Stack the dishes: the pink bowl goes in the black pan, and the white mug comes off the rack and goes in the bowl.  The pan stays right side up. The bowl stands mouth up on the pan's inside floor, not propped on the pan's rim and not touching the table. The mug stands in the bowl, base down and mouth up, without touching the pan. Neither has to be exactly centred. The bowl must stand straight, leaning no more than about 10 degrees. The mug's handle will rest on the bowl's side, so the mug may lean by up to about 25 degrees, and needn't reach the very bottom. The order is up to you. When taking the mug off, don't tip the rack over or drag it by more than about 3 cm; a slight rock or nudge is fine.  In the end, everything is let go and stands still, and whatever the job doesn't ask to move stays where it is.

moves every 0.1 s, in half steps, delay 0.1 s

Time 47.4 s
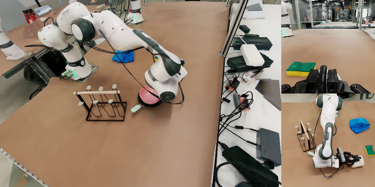C548 R543631434524520595597500476014e439559420

R501512506498500501522
R500516504499500503515
R500516504499500503508
R500516504
R502510504
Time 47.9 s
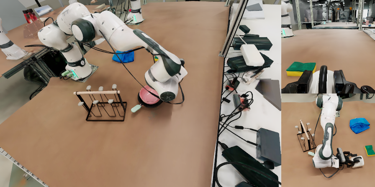C548 R543632435523519595597500476036e439560420

R503506501
hold
hold
hold
hold
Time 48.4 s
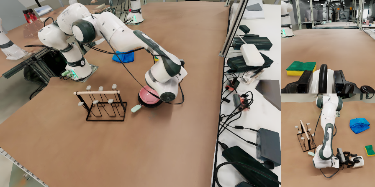C548 R543632435523519595597500476036e439560420

hold
R501504502481500507500
R500504504465500511500
R496502506451498514500
R491492509445498516500
R484488508444500517500
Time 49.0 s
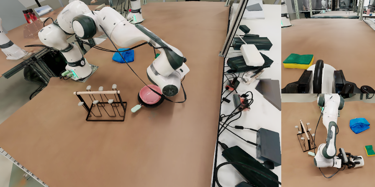C548 R546635435522534591597499476036e440556424

R476488505444502517500
R470492504445502516500
R465494502445502516500
R464496500446502518500
R464496500446502518500
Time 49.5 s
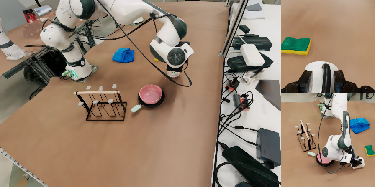C548 R548634436518566573597499477036e440540438

R464496500445504516500
R465496497447504515500
R463496498447502515500
R464496496448502517500
R465496493447502515500
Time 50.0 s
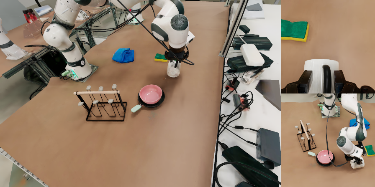C548 R547634437510590542597499478036e438531454

R466498490445504516500
R468498489445504516500
R468498489447504515500
R469496487447504515500
R471498483447504515500
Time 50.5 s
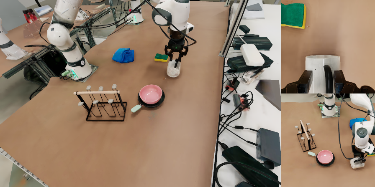C548 R547634438503599511597499478036e436529466

R474502480445504514500
R478506478443504515500
R481506476443502515500
R487504475443502515500
R489504474457504513500
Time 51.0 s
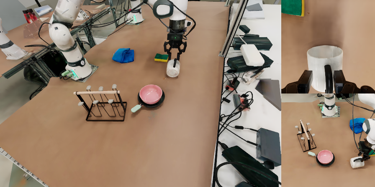C548 R545633439496597478598499478036e435531478

R488500472473504509500
R486498469486504507500
R484492463492506506500
R481490467495506507500
R479492472496506506500
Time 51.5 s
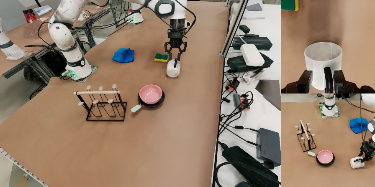C548 R545634439494593465598498478036e436536484

R486496480498504505500
R489500488
R496502496
hold
R500502504
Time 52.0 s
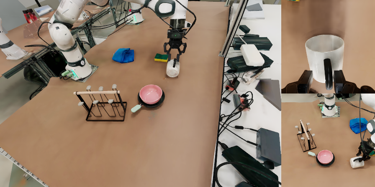C548 R543633435490593464597501476036e436536483

R500502504
R500502504
R500502504
hold
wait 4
R502498499499500498464
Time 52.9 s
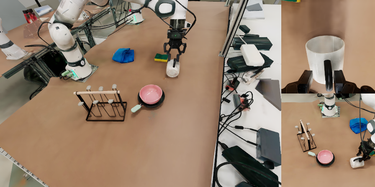C548 R543633436490593464597501476036e436536483

R501498502499500498464
R501498502499500498466
R501500502500500500474
R501500502500500500481
R501500502500500500486
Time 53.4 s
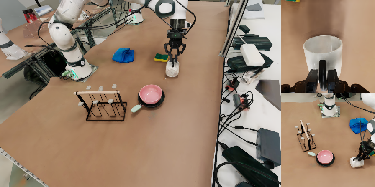C548 R543633435490593464597501476014e436535483

R501500502500500500486
R501500502500500500486
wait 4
R498460496504500498490
R496422493
R485380479512500496490
R473350464521500496490
R460336451527498495490
R449336443531498495490
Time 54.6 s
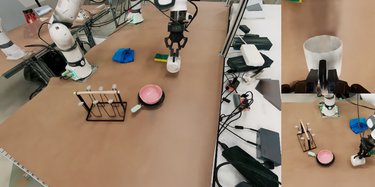C548 R544619434493594468597498475014e433529479

R441346440534496496490
R436358445537496497490
R434374444544494494490
R434388444549494491490
R436418445553494489490
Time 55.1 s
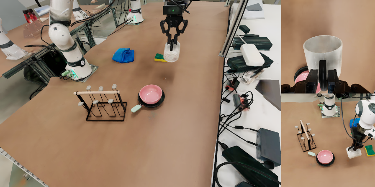C548 R536590419497599486596499474014e424514466

R439442446553494489490
R452466462545494491490
R456490462545492491490
R456504462546492488490
R466508472539492489490
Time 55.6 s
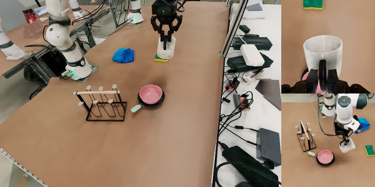C548 R525580406503599513596501473014e418509453

R463514463541494488490
R461518459545494486490
R468518467540494486490
R467530456540496486490
R467538452540496486490
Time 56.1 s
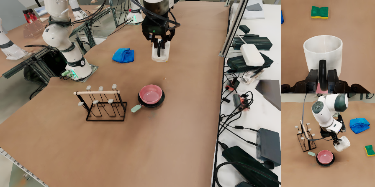C548 R517582396508593535597502474014e418510443

R473538460538496487490
R475546454538494487490
R478550453538494486490
R479552450538494486490
R481560449536496486490
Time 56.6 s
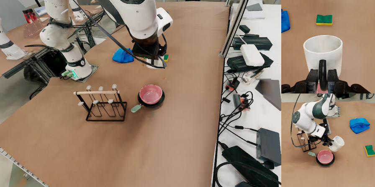C548 R509591386513583555597502474014e419515431

R481566449536496486490
R485570452533496486490
R494552465525494487490
R495552467525494487490
R493552468527494487490
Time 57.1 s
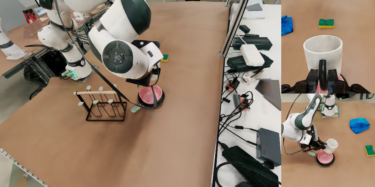C548 R502603377516571569596503474014e421527417

R492554466527494487490
R493550468525496487490
R495548473519496488490
R501542484515496490490
R504534491512494489490
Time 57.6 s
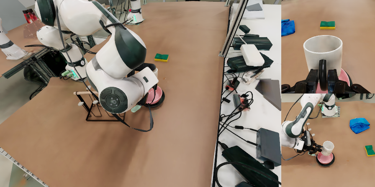C548 R499614370519561577596503474014e421538407

R507526496511494490490
R508522498511494490490
R505518497509496491490
R504516498509496491490
R504514498509496491490
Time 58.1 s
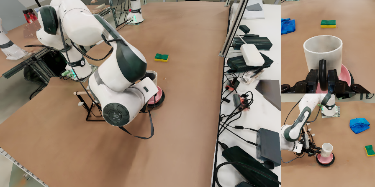C548 R498620368518559579597504475014e421546403

R504514500511496490490
R504512500511498490490
R505508502509498491490
R506502504507498492490
R507496505506496490490
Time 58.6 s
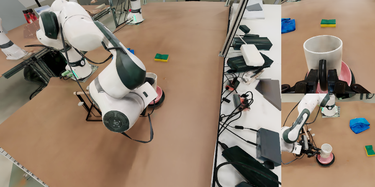C548 R498623367519557580597504475014e421549401

R508494507506496490490
R506494508507496492490
R504500504505498493490
hold
R499504498
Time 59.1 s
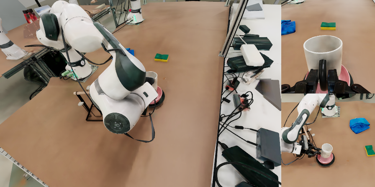C548 R499622368520554582597501476014e421550400

hold
hold
hold
hold
hold
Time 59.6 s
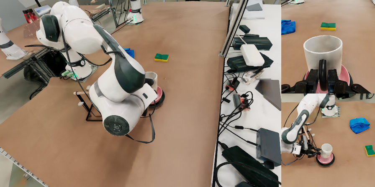C548 R498622368520554582597500476014e421551400

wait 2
R506526504497500504490
R510546502498500505490
R512554501496500506490
R512562496496502506490
R511560495496502504490
R510546493
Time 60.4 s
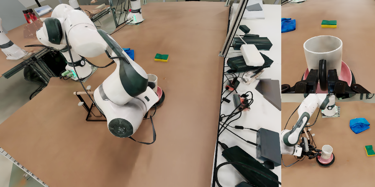C548 R499629369518554582597502477014e421555399

R510538493
R510532493
R510530493
R510526493
R510526493
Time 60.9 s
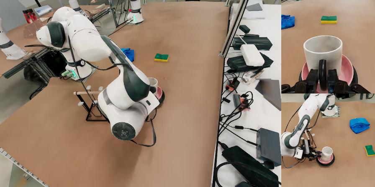C548 R499634369518555582597503477014e422558399

R510526493
R510522493
R510520493
R510518493
R510516493
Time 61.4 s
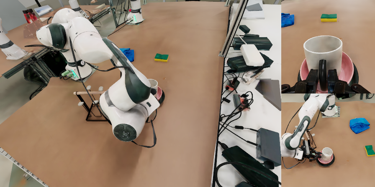C548 R499636369517555582597504477014e422559399

R510516493
R507516492
R507514492
R507514492
R507514492
R505514493
R503512492
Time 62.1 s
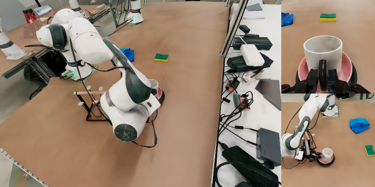C548 R500637369518555582597503476014e422560399

R501510493
R499510494
R500510496
R498510496
R498510496
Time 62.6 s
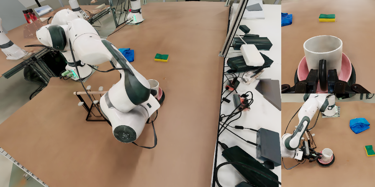C548 R500637368519555582597502476014e422560398

R498508496
R496508497
R497508499
R497508499498500501530
R497508499498500501530
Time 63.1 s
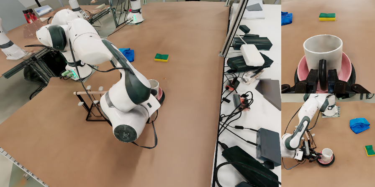C548 R500637368519555581597502476015e422561398

R497508499501500502529
R497496508504498500522
R498488510504498500515
R499484507504498498508
R498482505
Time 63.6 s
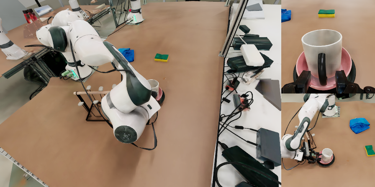C548 R500640367519557580597502476043e422562398

R496484506
R497488504
R496490502
R498492501
R500494500
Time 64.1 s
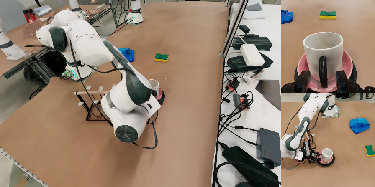C548 R500639368518556581597502477044e422562398

R503496501
R503498501
R498472483
R493446463
R491420446
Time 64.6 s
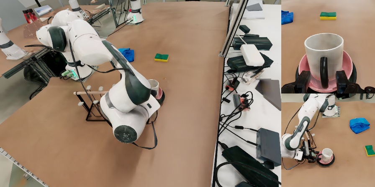C548 R499636367518555581597502478044e420562396

R489408434
R488410437496508500500
R492450457496506500500
R499486480
R509512500
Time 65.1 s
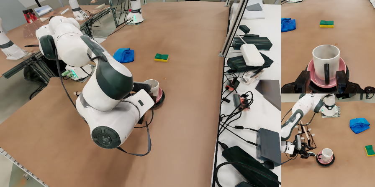C548 R495618356522556580597499474044e413567390

R513522509
R513522509
R510516506
R507506501
R504496498
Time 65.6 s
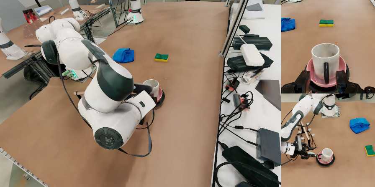C548 R497621358521555581597501474044e412571390

R500490496
R497490495
R496494496
R496498496
R495498498
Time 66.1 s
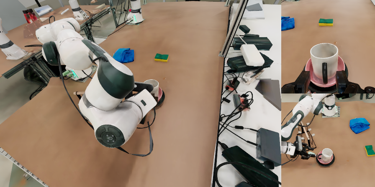C548 R498621357521557580597500474044e412573390

hold
hold
hold
hold
hold
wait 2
